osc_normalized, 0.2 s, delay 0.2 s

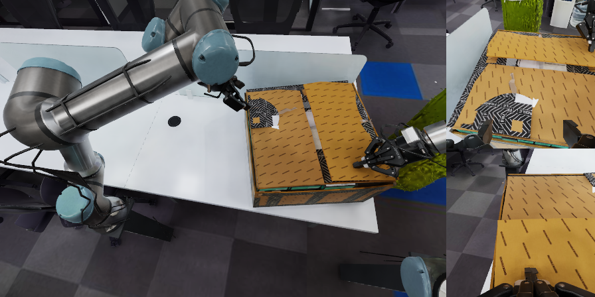R 266 -285 262, -14 65 -75, 98 22 0, 0. L 385 84 395, 23 -60 -77, -93 -36 0, 87. Camera -62 20 879, 46 18 -87, 19 -98 -10

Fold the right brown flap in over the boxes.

[0.000, 0.004, -0.008, -0.009, -0.003, 0.000, 0.99, 0.000, 0.000, 0.000, 0.000, 0.000, 0.000, -1.00]
